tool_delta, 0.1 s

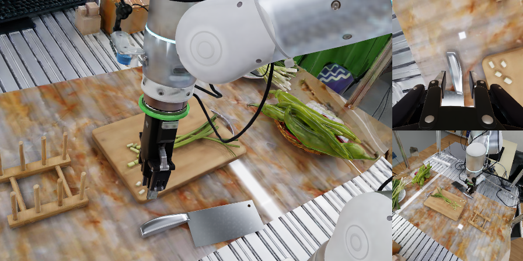R 71 679 486, 4 97 -22, -28 23 93, 32. Camera 793, 17 70 69, 97 -24 0

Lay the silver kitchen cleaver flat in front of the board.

R537477489484498502499
